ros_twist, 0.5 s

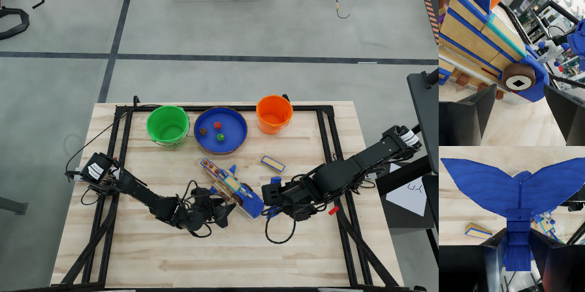R -71 -171 193, 22 36 -91, -22 92 32, 26. L -84 -10 94, 38 -85 -36, -50 -51 70, 59. Camera -297 9 1021, 43 1 -90, -1 -100 -2

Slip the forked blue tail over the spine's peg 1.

right_twist: {linear: {x: 0.048, y: 0.099, z: 0.026}, angular: {x: 0.30, y: 0.40, z: -1.12}}
right_gripper: {position: 0.012}
left_twist: {linear: {x: 0.000, y: 0.000, z: 0.000}, angular: {x: 0.00, y: 0.00, z: 0.00}}
left_gripper: {position: 0.058}
